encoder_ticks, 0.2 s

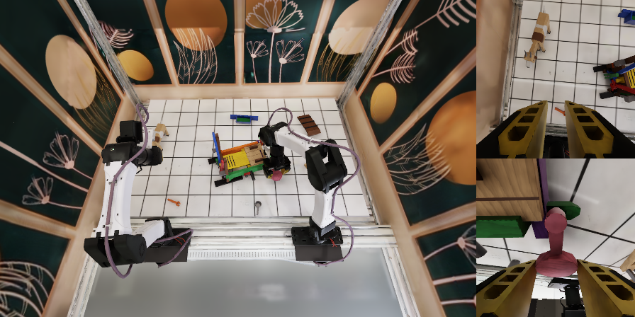R joints 30 111 81 -75 -3 12, 254 -159 63, -25 -9 -96, 29 -96 1, 51. L joints 5 63 70 -69 0 0, 248 327 237, 48 4 -88, 8 -100 0, 20. Camera -182 3 951, 51 1 -86, -1 -100 -1
2389,3308,2966,1198,2019,2180,51,2110,2760,2846,1265,2052,2051,20

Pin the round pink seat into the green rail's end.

2394,3304,2963,1196,2031,2181,64,2110,2760,2846,1265,2052,2051,20
